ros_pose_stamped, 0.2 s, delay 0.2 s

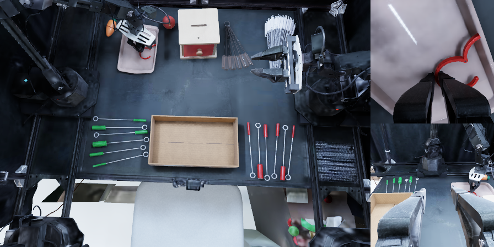R -3 -150 283, 1 100 0, 100 -1 4, 29. L 197 228 16, 0 0 -100, -49 -87 0, 4. Camera -312 20 831, 25 2 -97, 4 -100 -1
right_pose: {position: {x: -0.0026, y: -0.1502, z: 0.2826}, orientation: {x: -0.492, y: -0.507, z: -0.515, w: 0.486}}
right_gripper: {position: 0.0294}
left_pose: {position: {x: 0.1972, y: 0.2283, z: 0.0159}, orientation: {x: 0.967, y: -0.253, z: -0.002, w: 0.001}}
left_gripper: {position: 0.0045}

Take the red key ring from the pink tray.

right_pose: {position: {x: -0.0027, y: -0.1502, z: 0.2826}, orientation: {x: -0.491, y: -0.507, z: -0.515, w: 0.486}}
right_gripper: {position: 0.0285}
left_pose: {position: {x: 0.1927, y: 0.2233, z: 0.0591}, orientation: {x: 0.965, y: -0.261, z: 0.006, w: 0.008}}
left_gripper: {position: 0.0000}
